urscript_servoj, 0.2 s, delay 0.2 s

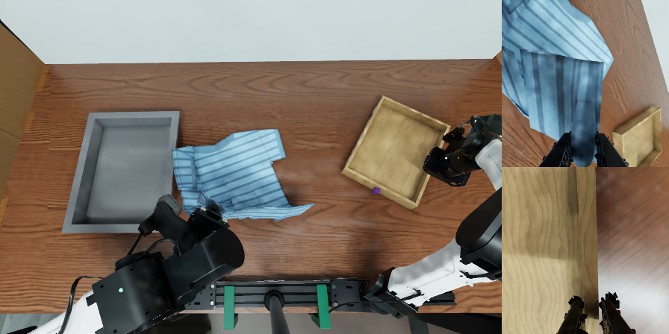R joints -32 111 73 -41 0 -2, 326 -458 46, 16 -10 -98, -52 -86 0, 8. L joints -63 48 57 -67 -35 -110, 172 126 253, 71 -12 -70, 57 -49 66, 12. Camera 64 35 799, 35 3 -94, 1 -100 -3
servoj([-0.5511, 1.9327, 1.2677, -0.7151, -0.0060, -0.0375]) # right
rq_move(233) # right
servoj([-1.1059, 0.8310, 0.9881, -1.1730, -0.6090, -1.9138]) # left
rq_move(222) # left

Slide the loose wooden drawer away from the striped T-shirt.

servoj([-0.5676, 1.9496, 1.2792, -0.7012, -0.0095, -0.0367]) # right
rq_move(140) # right
rq_move(255) # left
